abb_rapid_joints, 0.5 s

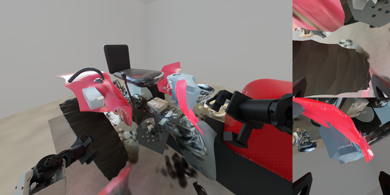R joints 50 -100 -79 151 21 -11 80, 392 -215 597, 81 0 -59, 27 89 37, 89. L joints -18 12 30 -141 -41 35 79, 401 357 327, 75 -17 -64, -54 -71 -44, 89. Torso joints -100. Base. Head 0 33. Camera 151 61 801, 84 1 -55, 1 -100 -1
T_ROB_R: MoveAbsJ [50.0,-100.1,-79.5,151.4,21.2,-11.0,80.5], vmax, fine, tool0;
T_ROB_R: g_MoveTo 89.1;
T_ROB_L: MoveAbsJ [-18.0,12.2,30.4,-140.8,-40.8,35.3,78.9], vmax, fine, tool0;
T_ROB_L: g_MoveTo 88.9;
Set_torso [-100.0];
Set_base [0.0,0.0,0.0];
Set_head [0.0,33.3];

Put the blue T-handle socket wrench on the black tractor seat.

T_ROB_R: g_MoveTo 89.9;
Set_base [14.3,-11.1,-2.9];
